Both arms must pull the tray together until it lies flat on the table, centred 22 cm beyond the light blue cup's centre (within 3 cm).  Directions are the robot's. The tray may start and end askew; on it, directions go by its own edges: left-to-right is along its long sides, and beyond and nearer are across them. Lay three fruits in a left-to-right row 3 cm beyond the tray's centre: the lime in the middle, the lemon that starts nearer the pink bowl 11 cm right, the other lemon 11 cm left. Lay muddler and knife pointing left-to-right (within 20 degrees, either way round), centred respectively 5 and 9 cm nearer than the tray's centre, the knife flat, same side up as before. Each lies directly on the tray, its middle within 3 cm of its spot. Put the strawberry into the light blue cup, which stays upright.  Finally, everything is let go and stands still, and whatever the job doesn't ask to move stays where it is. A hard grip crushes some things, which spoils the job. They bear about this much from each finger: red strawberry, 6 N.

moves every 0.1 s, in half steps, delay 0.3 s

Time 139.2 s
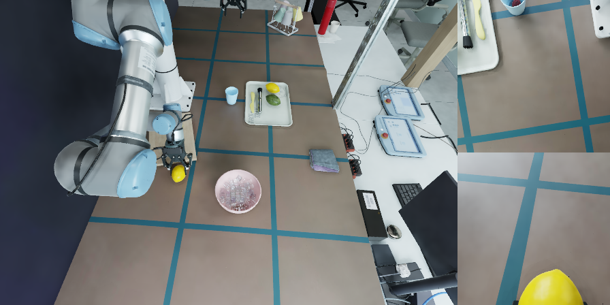C555 R446742389502583444400499496062 L511666602500600500404500527087

R630388560502484500490
R607414547502486500490
R611414551500486500490
R617414552500486500490
R628406559500484500490
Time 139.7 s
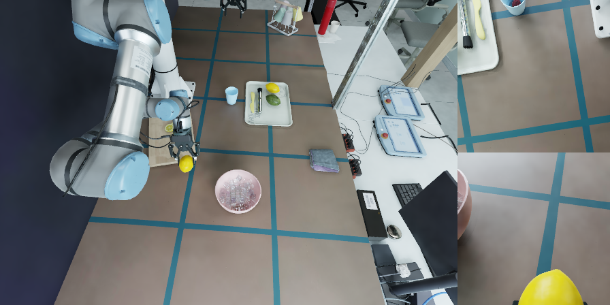C555 R458727394504583444400499491062 L511666602500600500404500527087

R639400563500484500490
R609420549500486500490
R611418549500486500490
R596428544502488500490
R590432541502490500490
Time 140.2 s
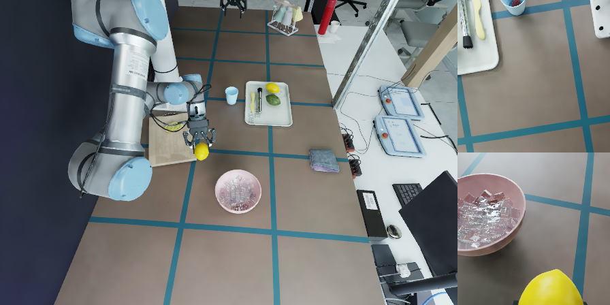C555 R476714402509583445401499483062 L511666602500600500404500527087

R566450532502492500490
R543466521
R524482511
R513492504
R506498503
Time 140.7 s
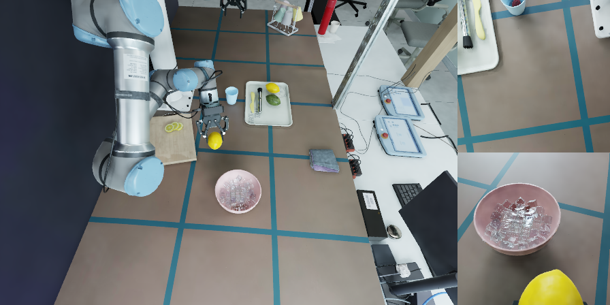C555 R490704409512583446403499478062 L511666602500600500404500527087

hold
hold
hold
hold
hold
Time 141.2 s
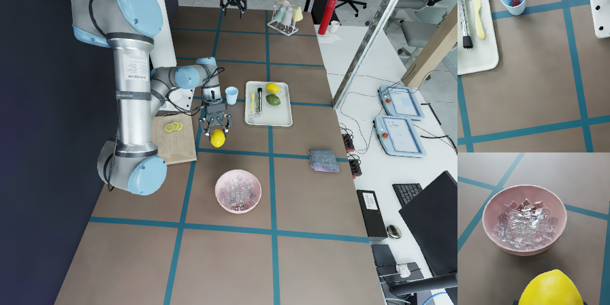C555 R493702410513583446403499477062 L511666602500600500404500527087

R505506505
R521520520500496500490
R545540541502490500490
R577566569502484500490
R611588599502476500490
R641606628502470502490
R666616655502464502490
R635590626502472502490
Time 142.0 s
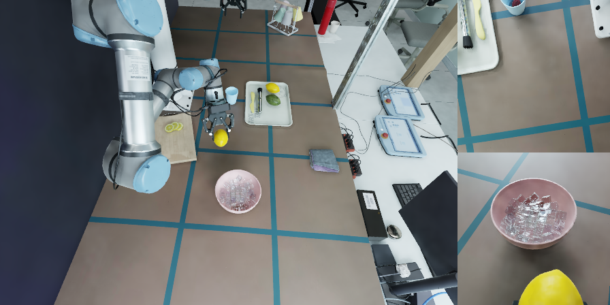C555 R497707414514583447404499473062 L511666602500600500404500527087

R649590643502470500490
R663586659502466500490
R686586684502462500490
R650564651502468500490
R659556662500466498490
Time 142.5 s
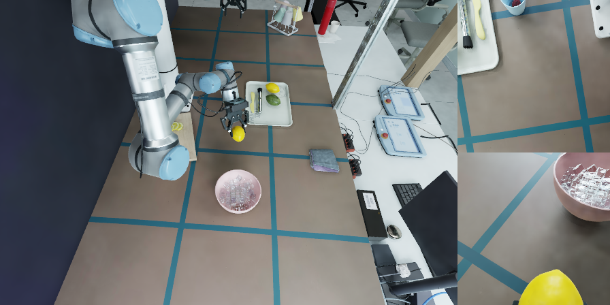C555 R519722434522584451409499459062 L511666602500600500404500527087

R662546669500466498490
R672538682498464496490
R672526686498464496490
R663514677498466496490
R643504658498470496490
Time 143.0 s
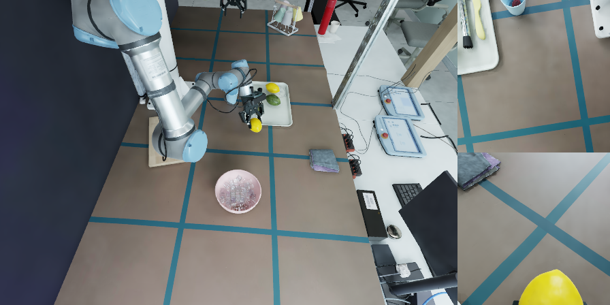C555 R543733459530584456418500443062 L511666602500600500404500527087

R617496629498474496490
R586494594498480498490
R556492562498488498490
R533494536498492498490
R516496518
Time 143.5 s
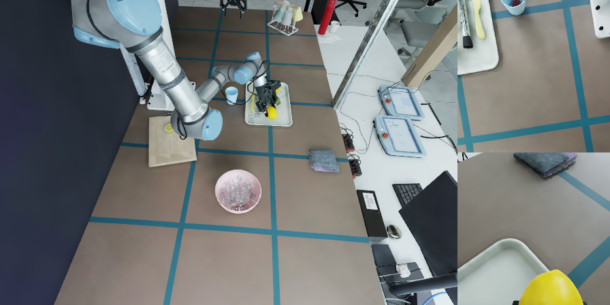C555 R566736484539583461429500430062 L511666602500600500404500527087

R509496509
R504498503
hold
hold
hold
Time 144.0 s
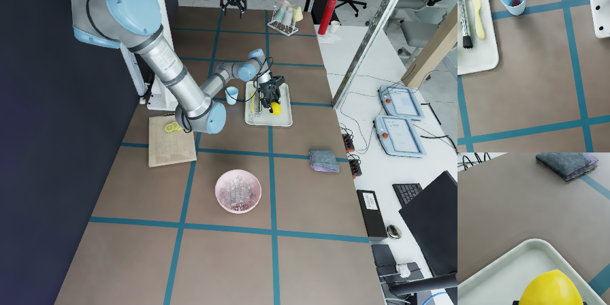C555 R571735489541583461432500427062 L511666602500600500404500527087

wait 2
R498510500
R498518500
R498528500
R498538502502502502490
R498540502
R498540502
R498534502
R496528502
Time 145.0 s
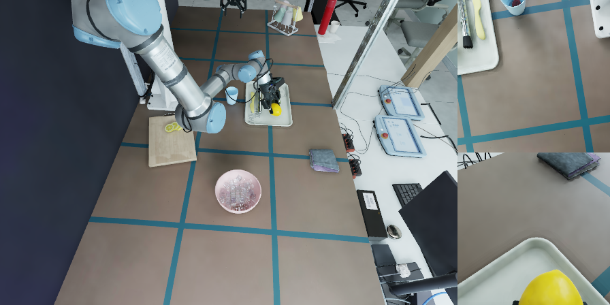C555 R572737489541583462432500427062 L511666602500600500404500527087

R496520502
R496512502
R496508502500500500517
R498504502500500500517
R498502502500500500517
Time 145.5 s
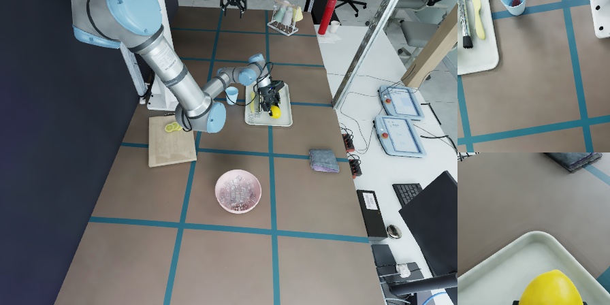C555 R572742489541583462431500427062 L511666602500600500404500527087

R498500502500500500517
R500500500500500500516
hold
R493484507
R484468514
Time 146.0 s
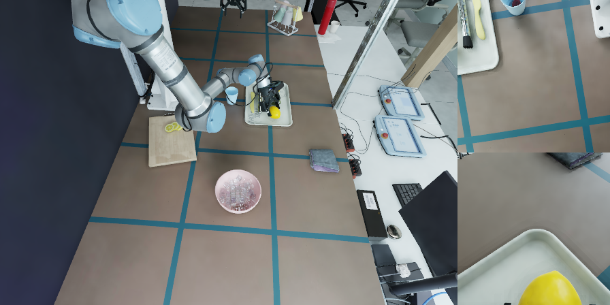C555 R571743490541583462431500427079 L511666602500600500404500527087

R468432522
R455402528
R451384492
R450376454
R451376415
R458376388
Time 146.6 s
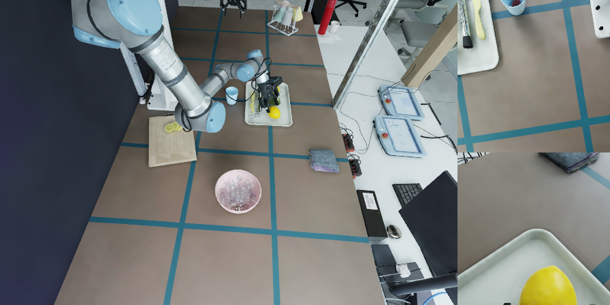C555 R568736492541583462431500427079 L511666602500600500404500527087

R460376372
R471406397
R471408395
R471408393500500500508
R470400385500500500508
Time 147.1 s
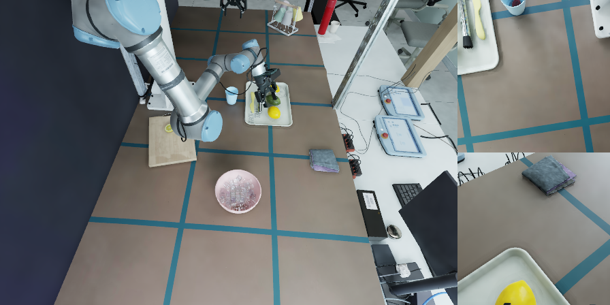C555 R561718482541583462432500427079 L511666602500600500404500527087

R470408391500500500508
R474416402500500500508
R481440430
R488462453
R495478472
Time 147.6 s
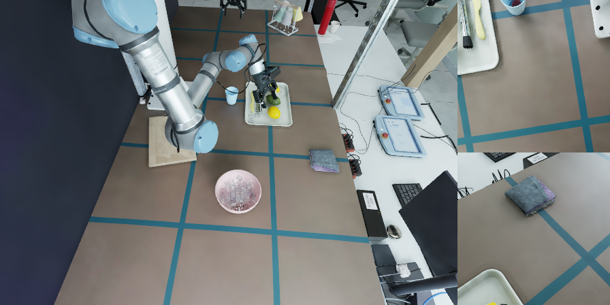C555 R557704466541583462432500427086 L511666602500600500404500527087

R498488484
R499494490
R499496494
R499498494
hold
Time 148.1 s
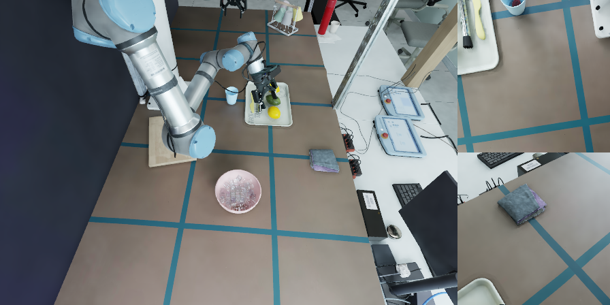C555 R555698459541583462432500427087 L511666602500600500404500527087

hold
hold
hold
hold
hold
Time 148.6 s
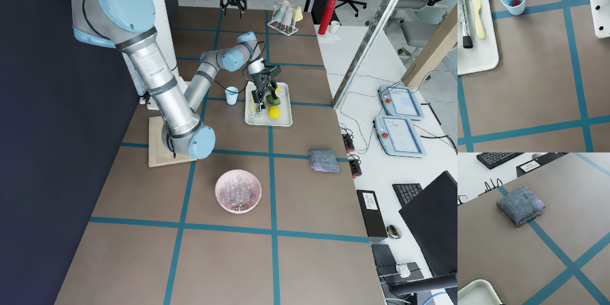C555 R555698458541583462432500427087 L511666602500600500404500527087

hold
hold
hold
hold
hold
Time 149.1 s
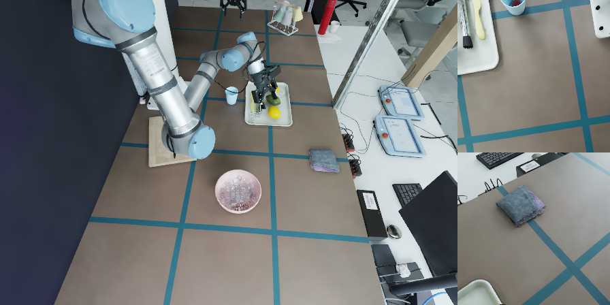C555 R555698458541583462432500427087 L511666602500600500404500527087

hold
hold
hold
hold
hold
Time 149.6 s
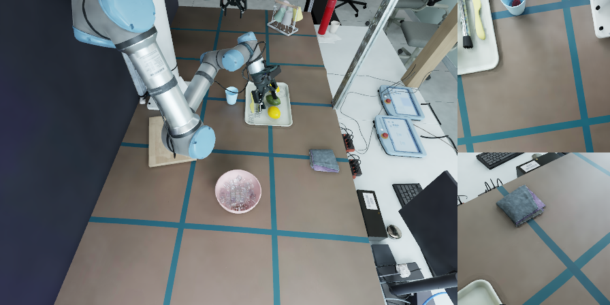C555 R555698459541583462432500427087 L511666602500600500404500527087

done
